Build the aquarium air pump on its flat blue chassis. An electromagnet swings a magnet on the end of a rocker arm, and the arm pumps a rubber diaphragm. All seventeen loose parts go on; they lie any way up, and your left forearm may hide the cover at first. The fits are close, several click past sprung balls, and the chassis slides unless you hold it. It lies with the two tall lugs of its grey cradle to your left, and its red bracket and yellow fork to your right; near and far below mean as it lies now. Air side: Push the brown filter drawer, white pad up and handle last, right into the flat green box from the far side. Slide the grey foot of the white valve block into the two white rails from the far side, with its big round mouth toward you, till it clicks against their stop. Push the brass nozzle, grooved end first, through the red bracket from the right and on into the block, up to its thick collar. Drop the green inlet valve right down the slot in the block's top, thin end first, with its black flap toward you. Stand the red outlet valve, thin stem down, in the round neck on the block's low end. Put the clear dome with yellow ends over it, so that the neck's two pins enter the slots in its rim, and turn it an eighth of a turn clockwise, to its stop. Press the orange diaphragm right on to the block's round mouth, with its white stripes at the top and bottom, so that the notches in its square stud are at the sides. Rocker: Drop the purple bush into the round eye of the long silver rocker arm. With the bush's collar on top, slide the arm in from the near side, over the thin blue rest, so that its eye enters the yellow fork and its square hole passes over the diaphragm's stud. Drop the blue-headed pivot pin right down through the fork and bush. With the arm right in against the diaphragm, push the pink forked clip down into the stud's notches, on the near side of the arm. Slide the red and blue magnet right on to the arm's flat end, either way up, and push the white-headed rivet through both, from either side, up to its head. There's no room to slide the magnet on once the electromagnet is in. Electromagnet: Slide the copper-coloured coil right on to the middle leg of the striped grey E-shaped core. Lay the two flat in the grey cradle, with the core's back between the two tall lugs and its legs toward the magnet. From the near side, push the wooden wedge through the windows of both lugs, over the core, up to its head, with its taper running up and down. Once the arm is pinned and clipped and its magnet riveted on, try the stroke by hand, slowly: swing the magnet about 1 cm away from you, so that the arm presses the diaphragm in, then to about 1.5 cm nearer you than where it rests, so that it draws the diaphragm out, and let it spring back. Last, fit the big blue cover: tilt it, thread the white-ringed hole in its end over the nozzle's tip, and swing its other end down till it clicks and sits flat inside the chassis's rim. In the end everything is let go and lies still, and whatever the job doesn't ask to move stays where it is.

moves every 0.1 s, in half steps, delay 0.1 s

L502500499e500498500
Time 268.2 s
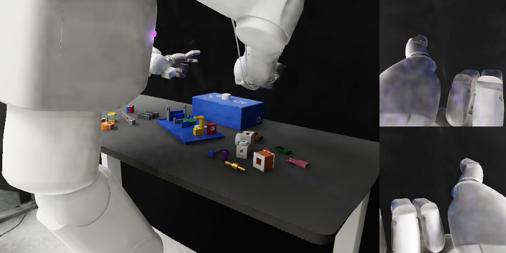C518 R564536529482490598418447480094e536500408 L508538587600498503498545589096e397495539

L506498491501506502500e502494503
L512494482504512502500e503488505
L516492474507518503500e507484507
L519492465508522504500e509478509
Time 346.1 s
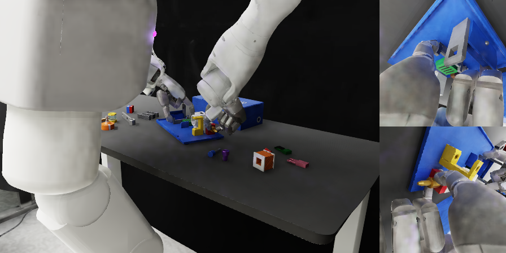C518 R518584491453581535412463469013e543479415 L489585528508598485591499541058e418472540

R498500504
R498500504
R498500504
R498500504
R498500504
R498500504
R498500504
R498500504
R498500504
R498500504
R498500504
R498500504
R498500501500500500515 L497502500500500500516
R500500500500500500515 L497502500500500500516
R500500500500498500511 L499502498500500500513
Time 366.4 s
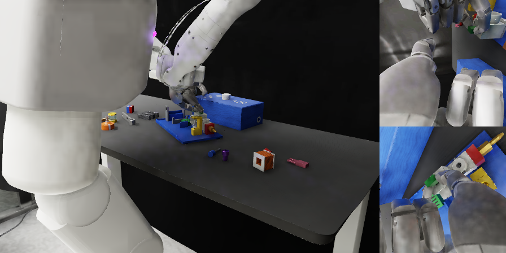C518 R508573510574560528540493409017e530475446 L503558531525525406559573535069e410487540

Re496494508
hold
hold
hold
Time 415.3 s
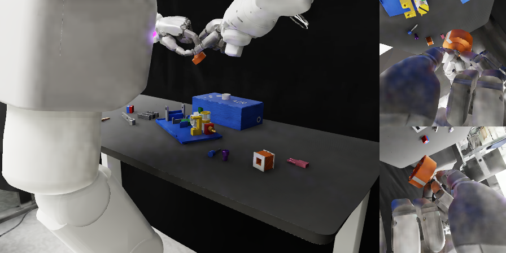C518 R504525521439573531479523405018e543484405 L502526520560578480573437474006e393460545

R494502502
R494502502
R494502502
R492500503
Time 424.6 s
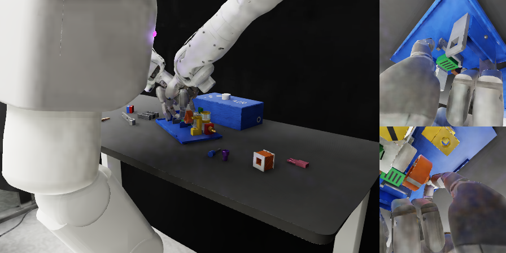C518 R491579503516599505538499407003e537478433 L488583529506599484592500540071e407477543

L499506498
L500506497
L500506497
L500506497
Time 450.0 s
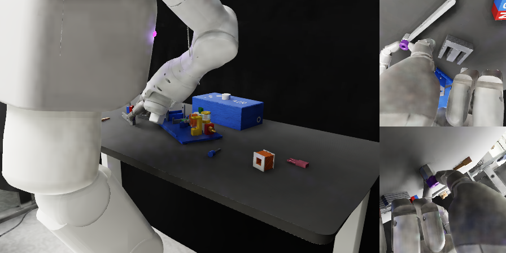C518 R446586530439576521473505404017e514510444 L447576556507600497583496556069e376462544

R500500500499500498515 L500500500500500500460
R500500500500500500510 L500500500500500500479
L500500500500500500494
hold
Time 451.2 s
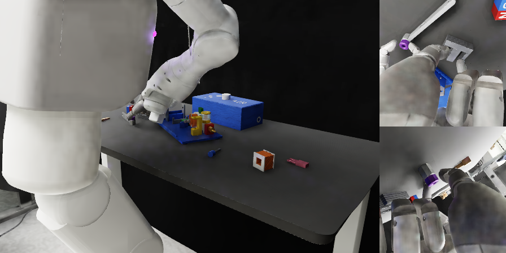C518 R446585530439576521473505404027e514509444 L447576556507600497583496556022e376462544

R506486498
R506486498
R506486498
R504488499
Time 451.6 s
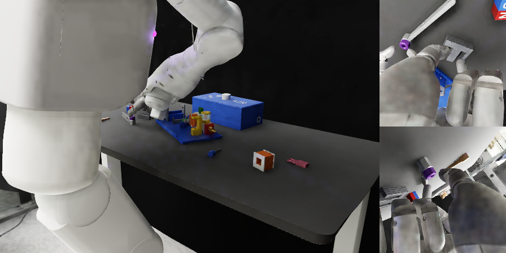C518 R447582530439576521473505404027e517508443 L447576556507600497583496556022e376462544

R504490499
R504492499
R504492499
R502494499
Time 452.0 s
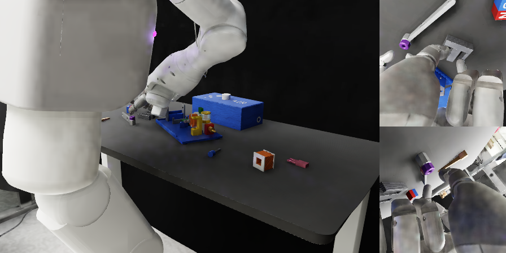C518 R448579529439576521473505404027e518506443 L447576556507600497583496556022e376462544

R503496500
R503494500
R502494499
R502494499
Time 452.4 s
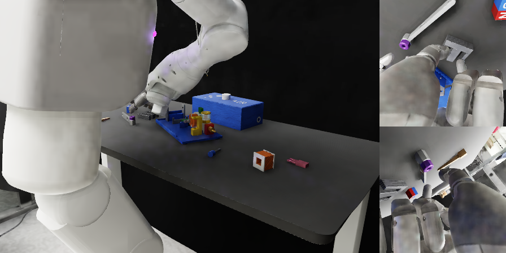C518 R448578529439576521473505404027e519505442 L447576556507600497583496556022e376462544

R503494500
R504494499
R503494498
R502494499
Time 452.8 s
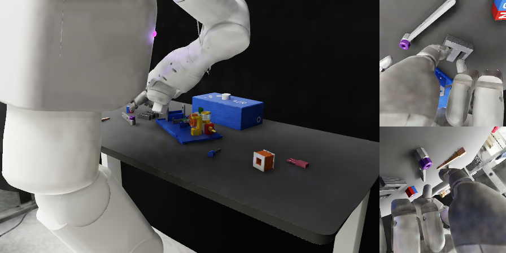C518 R449577529439576521473505404027e520505442 L447576556507600497583496556022e376462544

R503494500
R503494500
R502494499
hold
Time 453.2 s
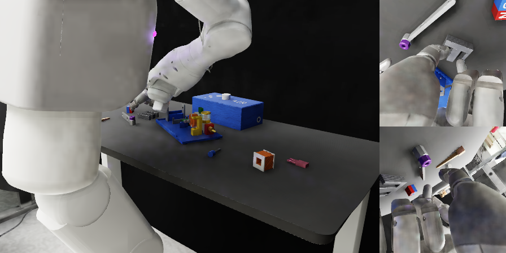C518 R449575529439576521473505404027e521504442 L447576556507600497583496556022e376462544

hold
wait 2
R502498499e503494500
R510496493494498499500e509480506
R520494486489496498500e518462512
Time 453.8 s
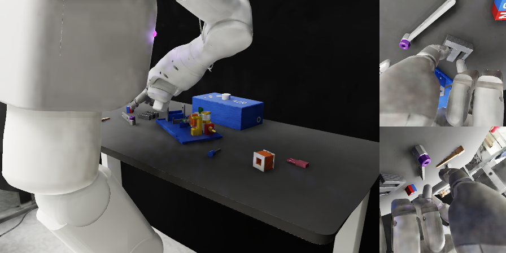C518 R450575528439577520473504404027e522502442 L447576556507600497583496556022e376462544

R531490478485496496500e523442516
R545488471481496494500e529426516
R562488464477500492500e529412514
R579486456473504490500e526402509
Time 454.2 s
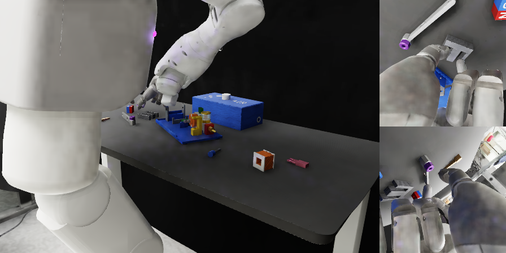C518 R458573522441580508475491403027e527489445 L447576556507600497583496556022e376462544

R593482452470508489500e522394504
R605476451470516489500e517390496
R612470451473522490500e510392490
R609464450476524490500e505396482
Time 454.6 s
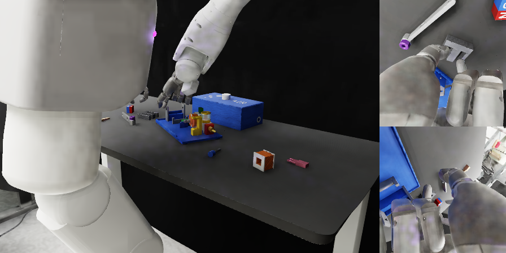C518 R479570511447585494465472411027e531467445 L447576556507600497583496556022e376462544

R603460452479528491500e499406478
R592460457483528493500e496418476
R576464466487524495500e494434477
R556470475492520499500e495452482
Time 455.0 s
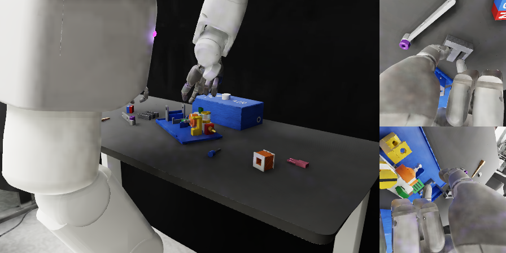C518 R500562501451586491446461425027e531448441 L447576556507600497583496556022e376462544

R531480485497512500500e495472489
R511492495e498490497
hold
hold
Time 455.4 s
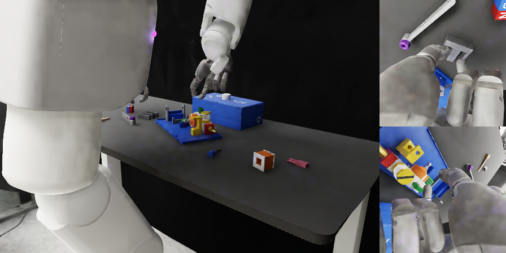C518 R506559498450586492441459430027e530442439 L447576556507600497583496556022e376462544

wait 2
L486504498494504499500e492502499
L453510492486512498500e471504494
L428512485483518497500e459504490
L439508487486514498500e467502491
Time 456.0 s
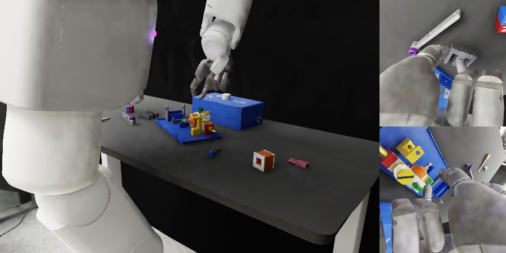C518 R506559498450586492441460431027e530442439 L440577555508599489587498550022e373463543

L475502496494506499500e485502496
hold
hold
hold
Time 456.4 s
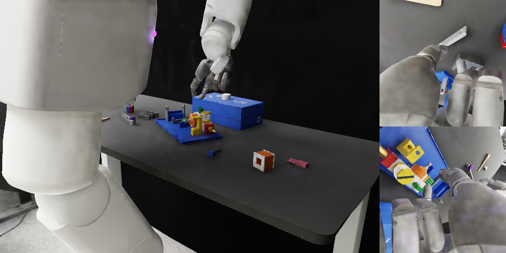C518 R506559498450586492441460431027e530442439 L434578554508599485589499546022e370463542

hold
L499512498
L499524496
L499528496
L500522497
L500520497
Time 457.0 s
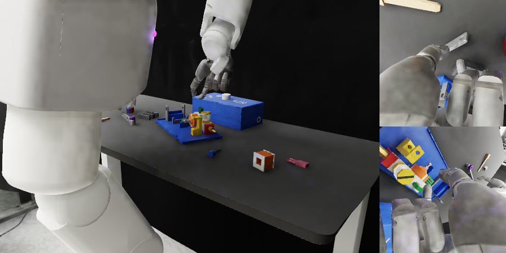C518 R506559498450586492441460431027e530442439 L434582553508599485589500546022e372466543

L500524497
L500520497
L500516497
L502518499
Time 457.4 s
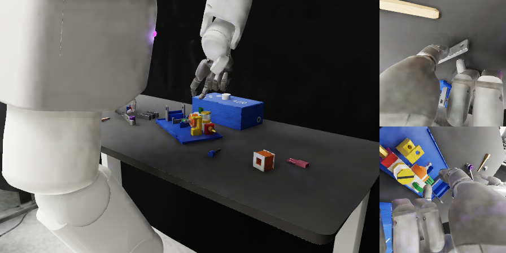C518 R506559498450586492441460431027e530442439 L434587553508599485589500546022e375469544

L502516499500500500493
L502512499500500500493
L502506499
hold
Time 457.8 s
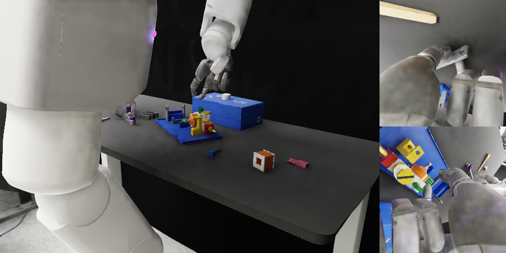C518 R506559498450586492441460431027e530442439 L434589552508599485589500546015e377471544

L500500500500498500486
L500500500500500500486
hold
hold
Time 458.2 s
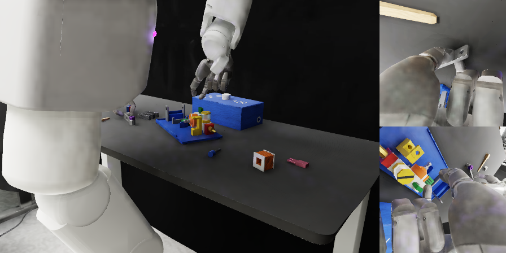C518 R506559498450586492441460431027e530442439 L434590552508599485589500546004e377471544

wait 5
L500490500
L500478500
L501474502
L501472502
L500472503
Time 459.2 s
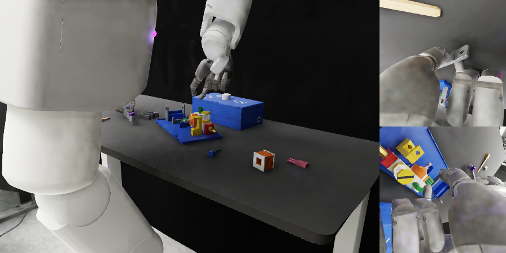C518 R506559498450586492441460431027e530442439 L434585552508599485589500546004e375468543

L501480504
L501482502
L500476500
L501484502
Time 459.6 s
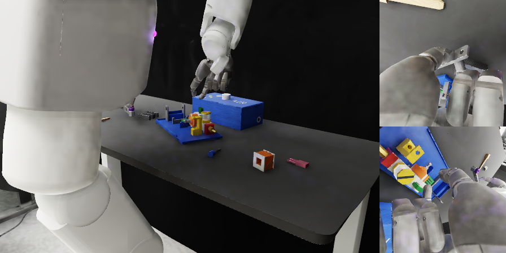C518 R506559498450586492441460431027e530442439 L434580552508599485589500546004e371465543

L501496502
hold
hold
L526494492e510500503
L590480461500500497499e537500511
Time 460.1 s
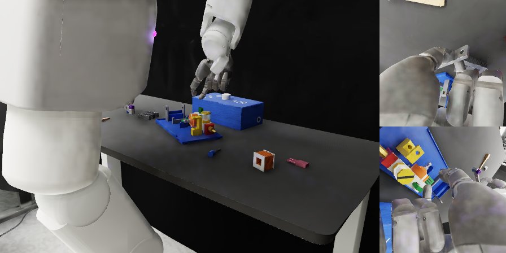C518 R506559498450586492441460431027e530442439 L436579552508599485589500546004e372464543

L648464418500504497499e568502516
L661454385500510500499e581502514
L633454380500510500499e575504509
L578468413500508500499e549504504
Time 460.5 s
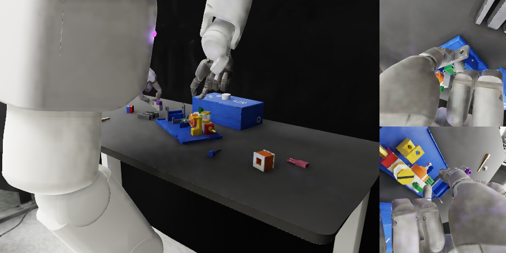C518 R506559498450586492441460431027e530442439 L465570533509598485591498542004e383464545

L526488464e520502501
L504498495
hold
hold
